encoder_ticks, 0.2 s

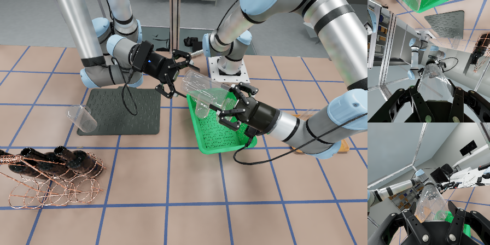R joints 104 -68 125 -237 -47 34, 474 77 354, 53 85 -1, 68 -43 -59, 88. L joints -78 -126 -66 -166 43 -17, 515 148 349, -52 -85 0, 82 -50 -27, 75. Camera 819 22 710, -50 6 -86, 2 100 6
3233,1272,3475,-648,1517,2430,88,1160,619,1299,158,2539,1849,75

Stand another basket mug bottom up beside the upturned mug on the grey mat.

3233,1272,3475,-649,1518,2430,46,1160,619,1299,158,2538,1849,41
